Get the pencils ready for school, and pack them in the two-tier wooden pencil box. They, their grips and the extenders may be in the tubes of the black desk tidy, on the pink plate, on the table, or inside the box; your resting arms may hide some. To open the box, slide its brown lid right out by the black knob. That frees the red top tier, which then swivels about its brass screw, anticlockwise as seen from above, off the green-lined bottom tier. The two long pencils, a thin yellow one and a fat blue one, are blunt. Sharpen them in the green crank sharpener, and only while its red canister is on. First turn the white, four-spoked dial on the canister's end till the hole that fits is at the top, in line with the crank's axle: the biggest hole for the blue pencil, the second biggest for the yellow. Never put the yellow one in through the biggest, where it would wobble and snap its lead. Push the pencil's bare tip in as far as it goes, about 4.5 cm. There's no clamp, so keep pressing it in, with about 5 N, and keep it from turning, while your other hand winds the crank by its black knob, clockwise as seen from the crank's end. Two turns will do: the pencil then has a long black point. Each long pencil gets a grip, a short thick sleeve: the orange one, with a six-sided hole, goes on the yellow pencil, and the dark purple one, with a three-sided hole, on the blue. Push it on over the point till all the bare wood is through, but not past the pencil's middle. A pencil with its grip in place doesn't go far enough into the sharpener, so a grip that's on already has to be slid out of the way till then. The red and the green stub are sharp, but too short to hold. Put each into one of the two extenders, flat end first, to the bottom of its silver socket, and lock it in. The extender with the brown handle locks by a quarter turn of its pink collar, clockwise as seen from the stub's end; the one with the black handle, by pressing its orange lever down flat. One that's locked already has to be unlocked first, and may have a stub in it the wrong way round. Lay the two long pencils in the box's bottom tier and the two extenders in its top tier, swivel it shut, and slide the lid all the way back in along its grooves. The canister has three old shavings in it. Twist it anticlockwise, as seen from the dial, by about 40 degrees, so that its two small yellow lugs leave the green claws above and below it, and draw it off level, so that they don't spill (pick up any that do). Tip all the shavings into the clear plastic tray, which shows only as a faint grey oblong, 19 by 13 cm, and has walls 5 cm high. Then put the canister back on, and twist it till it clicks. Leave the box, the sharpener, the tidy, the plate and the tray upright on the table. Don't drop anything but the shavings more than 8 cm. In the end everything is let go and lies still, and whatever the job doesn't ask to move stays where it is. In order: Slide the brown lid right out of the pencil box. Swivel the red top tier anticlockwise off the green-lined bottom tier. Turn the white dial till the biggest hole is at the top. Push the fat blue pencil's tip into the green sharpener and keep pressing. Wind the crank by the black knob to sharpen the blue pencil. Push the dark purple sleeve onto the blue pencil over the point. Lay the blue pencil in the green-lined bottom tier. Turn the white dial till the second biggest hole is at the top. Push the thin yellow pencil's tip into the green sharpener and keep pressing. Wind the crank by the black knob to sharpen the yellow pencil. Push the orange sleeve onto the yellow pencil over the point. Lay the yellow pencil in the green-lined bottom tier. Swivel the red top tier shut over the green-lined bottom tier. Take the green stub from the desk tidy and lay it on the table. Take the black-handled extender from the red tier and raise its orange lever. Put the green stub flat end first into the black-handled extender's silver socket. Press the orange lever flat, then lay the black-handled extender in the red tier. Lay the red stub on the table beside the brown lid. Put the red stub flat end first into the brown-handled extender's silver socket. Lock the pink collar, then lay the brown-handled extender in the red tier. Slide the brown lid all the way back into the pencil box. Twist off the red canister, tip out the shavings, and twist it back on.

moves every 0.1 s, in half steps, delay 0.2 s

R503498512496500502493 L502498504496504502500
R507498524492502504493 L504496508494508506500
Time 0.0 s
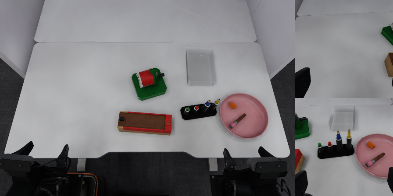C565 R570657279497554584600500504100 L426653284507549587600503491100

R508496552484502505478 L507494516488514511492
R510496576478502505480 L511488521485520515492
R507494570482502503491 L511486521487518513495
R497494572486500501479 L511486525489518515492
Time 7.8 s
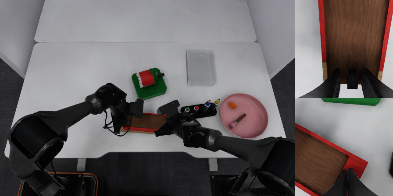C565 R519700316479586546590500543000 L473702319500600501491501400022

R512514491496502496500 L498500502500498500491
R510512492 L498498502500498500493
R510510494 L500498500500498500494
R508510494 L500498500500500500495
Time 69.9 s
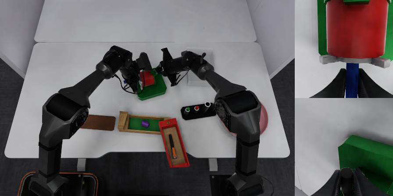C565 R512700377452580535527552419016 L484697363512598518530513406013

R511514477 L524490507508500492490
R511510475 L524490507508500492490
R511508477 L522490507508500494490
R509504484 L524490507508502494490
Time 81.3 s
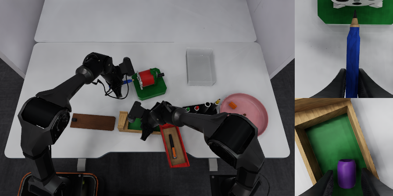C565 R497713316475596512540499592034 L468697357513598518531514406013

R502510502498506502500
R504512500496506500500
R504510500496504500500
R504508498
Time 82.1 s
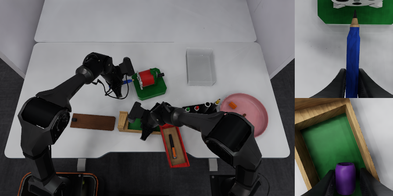C565 R497716316475596512540499592028 L468697357513598518531514406013

R502502500498504500488
R500500500500500500488
R500500500500500500494
R500500500500500500494
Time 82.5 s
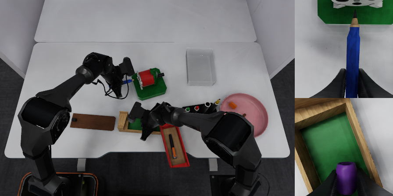C565 R497716316475596512541499591022 L468697357513598518531514406013

R500500500500500500494
R500500500500500500504 L488496509502498502490
L475490517504494502490
R500496500 L453480532510488504490
R500490500 L440472543514486503490
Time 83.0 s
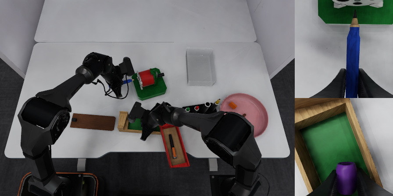C565 R497716316475596512541499591022 L467697358512597519531514406013

R500488500 L440472543514484503490
R500474498 L438470545516484505490
R500458498 L436466545518484505490
R498446500 L432464545520484505490
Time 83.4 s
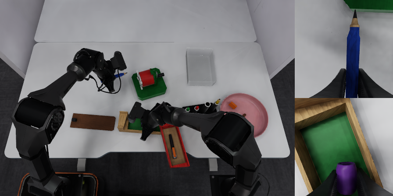C565 R497716316475596511541500591022 L457693364508596526537521410013

R494436504 L428458543522484507490
R492430506 L428456539522484509490
R492428506 L428456534523484511490
R494434506 L429452525525486513490
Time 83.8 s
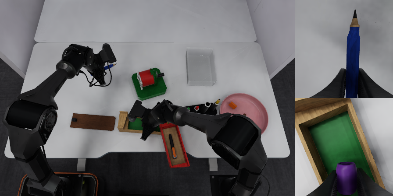C565 R498708315476596510542501591022 L446686371501593537543533416013

R496440506504498504500 L431450519525488515490
R496450504 L437454515523492515490
R496456494496498510500 L448448504527496519490
R493460486491498516500 L456440496531502523490
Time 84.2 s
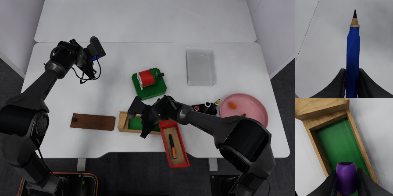C565 R498701315475596510542501591022 L434677375491587549545548424013

R493464472483498525500 L479440481531510525490
R494470460477498531500 L503444474531518525490
R496474450474496533500 L534460462525528523490
R494474448474496535500 L556472453521534521490
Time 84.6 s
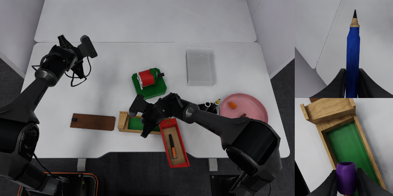C565 R497697312465594502542514590022 L428666373482575563534565432013

R494474450476496535500 L568486447517536517490
R494474452476496535500 L573494444515536513490
R494476464481496527500 L558500459508528510490
R492476466483496527500 L558508457506528508490
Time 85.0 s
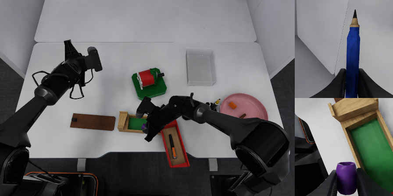C565 R497695304448585488538535585022 L437662364487566574513575435013

R492476462483496527500 L562512449504530508490
R494478464485496525500 L558516451504528506490
R494476466485496525500 L558518449502530506490
R494476466483496527500 L559522443502532506490
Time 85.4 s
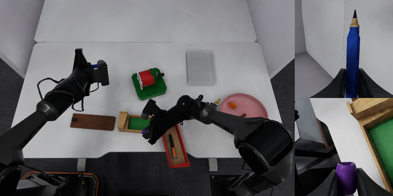C565 R497693299438576480533549581022 L445662357495563577498577437013

R494476468485496525500 L555522445502530506490
R495478474489496521500 L555524441500530506490
R495484478491496516500 L555528435500532506490
R497486482493496512500 L549528438498530506490
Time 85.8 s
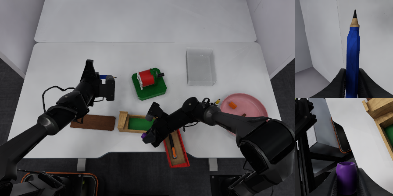C565 R496691295430566474527559576022 L454665348505562578484578439013

R497490486496496508500 L547532436498532506490
R498492490498496506500 L547534432496532506490
R498494492498496504500 L543534434496530506490
R498494492 L539536430496530506490
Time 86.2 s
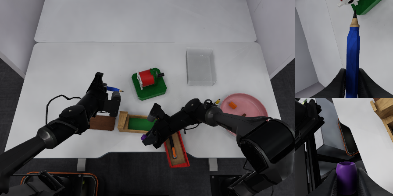C565 R496690293427563472525562575022 L461669338516563576471577443013

R498494492 L535538426496532508490
R500494494 L531538430496530506490
R500496498 L533538428496530506490
L533538430496526506490
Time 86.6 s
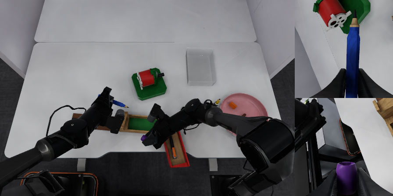C565 R496690292427562471523562575022 L466673327526564572458575448013

L529536437496524506490
L518526457496516504490
L516522467496510502490
L519520469496508502490
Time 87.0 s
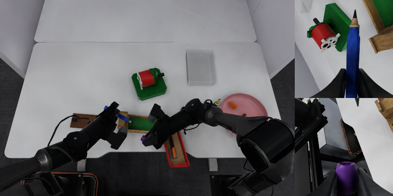C565 R496689292427561470522563575022 L471678317533566567449573454013

L519522471496506502490
L513522475496504504490
L507524480
L505524484498500506490
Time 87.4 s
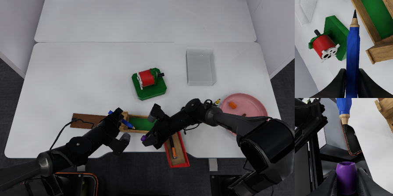C565 R496689292427561470523563574022 L475678313538566565448573457013

L505524486498500506490
L505524488
L507524488
L504520490
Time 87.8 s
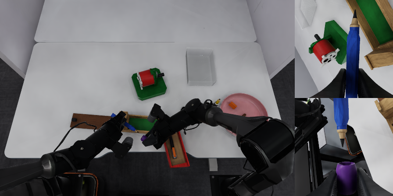C565 R496689292427561470523563574022 L477680311538566565447573457013

L500518494
L496516496
L496514498
L496514498
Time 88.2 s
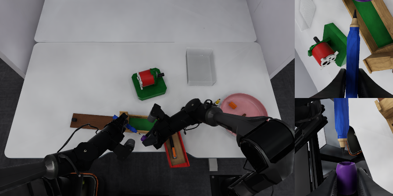C565 R496689292427561470523563574022 L478680310538566565447573457013

L496514496
L496512498
L496508498
L496506498
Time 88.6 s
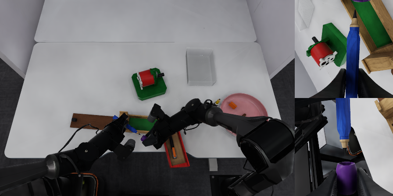C565 R496689292427561470523563574022 L478681310537567565446572456013

hold
hold
hold
hold
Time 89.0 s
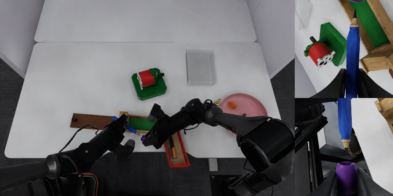C565 R496689292427561471522563575022 L478682310536567565445571456013

R498500500
hold
R494500502
R492498502500498500500
R488498505
R488498505
R488498503
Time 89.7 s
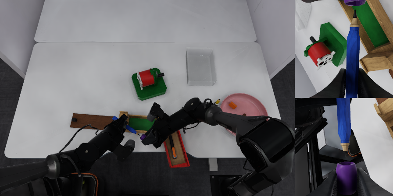C565 R495689294426561471522562575022 L478682310536567565445571456013

R486498501
R486496501
R486496503
R486496503
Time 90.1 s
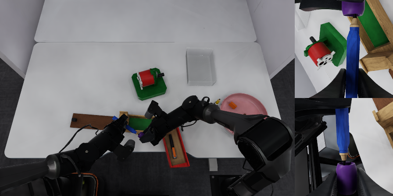C565 R493688295426561471522562575022 L478682310536567565445571456013

R486498501
R486498501
R486496501500498498500
R488496503
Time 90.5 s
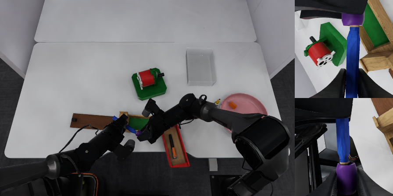C565 R491688296426561471522563575022 L477682310536567565445571456013

R490498500
R494500498
hold
hold
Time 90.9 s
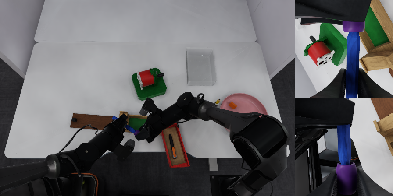C565 R490687297427561471522562575022 L477682310536567565445571456013

hold
hold
hold
hold
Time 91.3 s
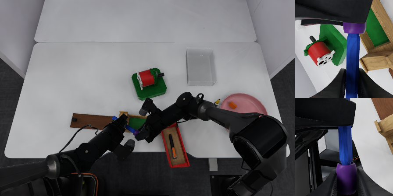C565 R489687297427561470522563575022 L477682310536567565445571456013

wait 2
R500500504
R498498504
R496496506502502502500 L500498500498502498490
R494494508
R490492508
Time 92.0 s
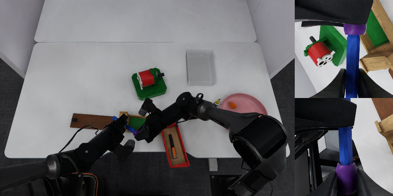C565 R489687297427561470522562575022 L478682309536567564445571456013

R487490513 L496496502
R483488515 L498496502
R481488517
R485490513
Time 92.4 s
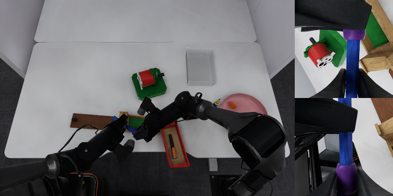C565 R488686298427562470522562575022 L477682310536568564445571456013

R487488513 L502498498
R486490511
R486490511
R486490511
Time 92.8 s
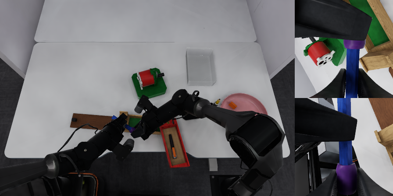C565 R485685299427562471522562575022 L477682310536568564445571456013

R486492511 L504500498
R486492509 L504500498
R490494506500500500500
R494496504 L504500500500498500490
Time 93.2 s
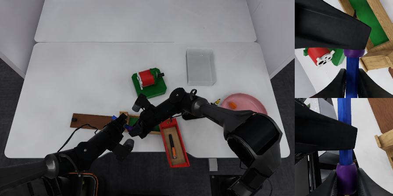C565 R484685300427562471522562575022 L477682310536568564445571456013

R494498504
R496498502
R496498502
R496498502
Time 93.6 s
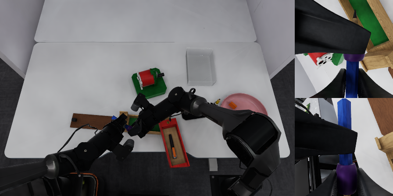C565 R483685300427562470522562576022 L477682310536568565445571456013

R496498504
R498498504
R498498502
hold
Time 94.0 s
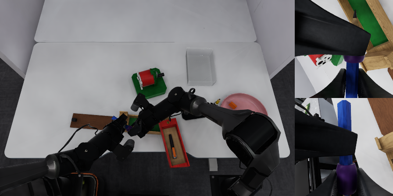C565 R483685301427562470522562575022 L477682310536568564445571455013

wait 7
R500498500500500500509
hold
hold
hold
hold
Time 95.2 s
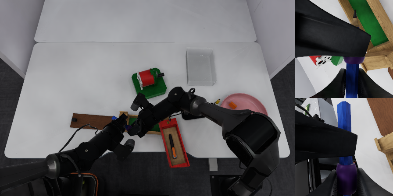C565 R483685301427562470522562575023 L477682310535568564446571455013

R500500500500500500514
R500500500500500500510
L494504500
L488508501
L488508501
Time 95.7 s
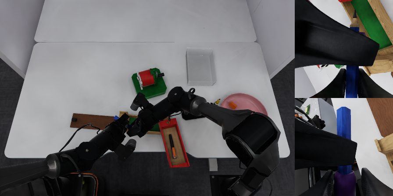C565 R482684301427562471522562575033 L479681310538567564446572456013

L488508501
L488508501
L490504502
L494502502
R510494506 L496500502
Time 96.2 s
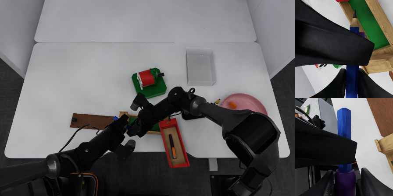C565 R482684301427562471522562575033 L478682309537568563446571456013

R520488509
R543478510500502500500 L500506504494494500490
R565468513500504500500 L504510506488490501490
R582476508498508500500 L510514508480486501490
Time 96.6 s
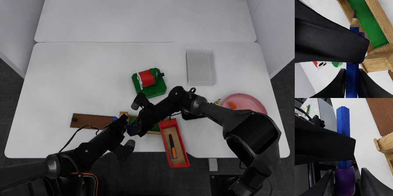C565 R484683302427562472523562575033 L478682309536568564446571455013

R592488500498512498500 L516516507474484501490
R588496496498512498500 L518516505474486501490
R586500492500512500500 L520516503474486499490
R588502492500512500500 L518516503474486499490
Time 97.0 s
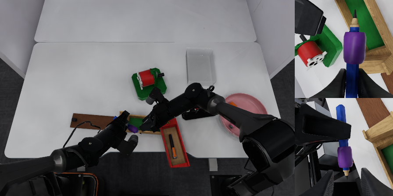C565 R498679305424562478529562573033 L479685311530576558450564442013

R592504492500514500500 L520516505474484499490
R564502491500508500500 L516510503482490499490
R564502489500508500500 L516512503480488499490
R572502489498510500500 L518514505478486499490
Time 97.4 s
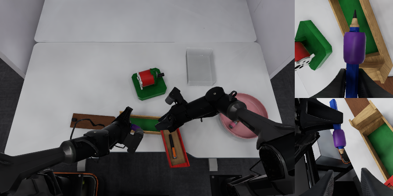C565 R511679306422562486536562570033 L480688311524583550455555429013

R576504488498512500500 L520514507476486499490
R564504489498510500500 L522518507470482499490
R553504487500506500500 L524520507466478500490
R533502486 L526522507462476498490
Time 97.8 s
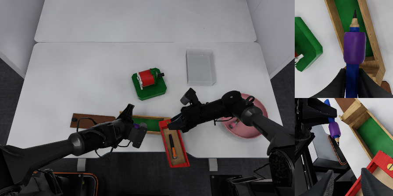C565 R522679306422562492542562566033 L482691312519589541461545419013

R517502485 L528524507462476498490
R505502486 L526524507462478498490
R503502486 L524520507466480500490
R503502488 L520514505474484499490
